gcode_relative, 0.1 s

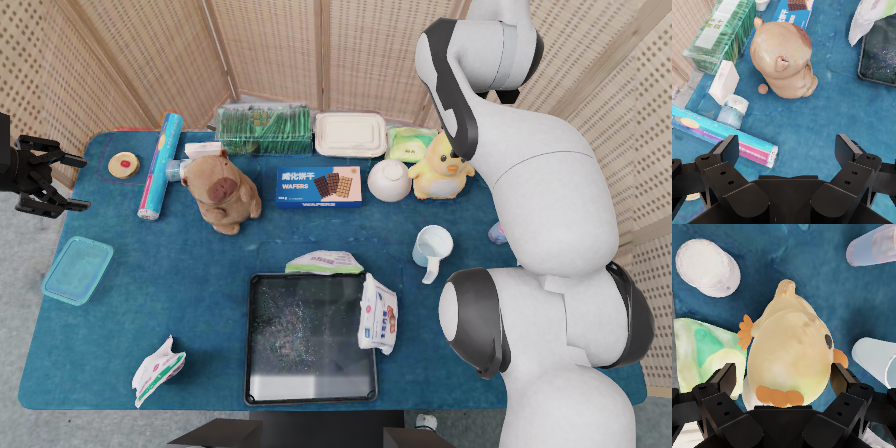R 729 -258 169, -23 -2 -97, -97 -10 23, 85. L 534 465 255, 20 -54 -82, -94 -35 0, 85. Camera 251 -15 873, 35 1 -94, 5 -100 1

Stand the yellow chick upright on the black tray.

T1 G91 G1 X-0.3 Y0.1 Z-2.2 A0.0 B0.0 C0.0 S85.0
